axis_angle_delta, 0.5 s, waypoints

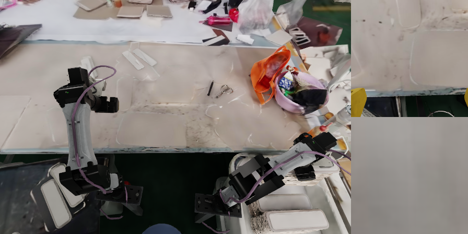R 160 -544 167, 6 -45 -89, -99 -11 -1, 71. L 279 314 292, 50 5 -86, 10 -99 0, 94. Camera -157 -26 923, 55 4 -83, 11 -99 3

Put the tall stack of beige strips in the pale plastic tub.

right position: -1.7 -2.4 -12.4; rotation: -0.93 -0.36 0.05 5.0; gripper: 3.0
left position: 0.0 0.0 0.0; rotation: 0.86 0.22 -0.46 0.1; gripper: 9.4
